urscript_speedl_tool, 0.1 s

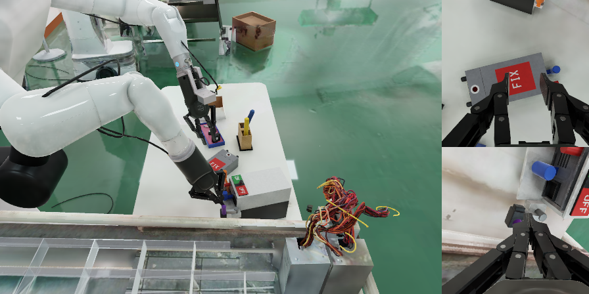R -5 731 621, 40 91 8, 82 -39 41, 0. L -48 708 886, 30 85 -44, -82 0 -57, 36. Camera 876, -1 64 77, 100 1 0

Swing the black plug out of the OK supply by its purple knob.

speedl(in_tool([-0.035, -0.009, -0.001, 0.00, 0.00, 0.00]), a=5) # right
rq_move(255) # right
speedl(in_tool([0.000, 0.000, 0.000, 0.00, 0.00, 0.00]), a=5) # left
rq_move(168) # left
